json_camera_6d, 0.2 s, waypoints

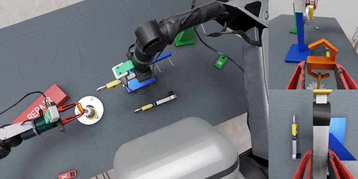R 8 -54 680, -16 30 94, -41 -89 21, 15. L -203 74 689, 89 -35 28, 42 88 -23, 36. Camera 919, 0 -22 -97
{"right": {"position": [0.008, -0.054, 0.680], "rotation": [-0.897, 0.354, -0.265, -0.412, -0.887, 0.210], "gripper": 0.015}, "left": {"position": [-0.203, 0.074, 0.689], "rotation": [0.164, -0.321, -0.933, 0.415, 0.880, -0.230], "gripper": 0.036}}

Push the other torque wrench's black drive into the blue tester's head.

{"right": {"position": [0.007, -0.056, 0.683], "rotation": [-0.894, 0.366, -0.256, -0.422, -0.882, 0.210], "gripper": 0.000}, "left": {"position": [-0.203, 0.074, 0.689], "rotation": [0.167, -0.308, -0.937, 0.416, 0.883, -0.216], "gripper": 0.000}}
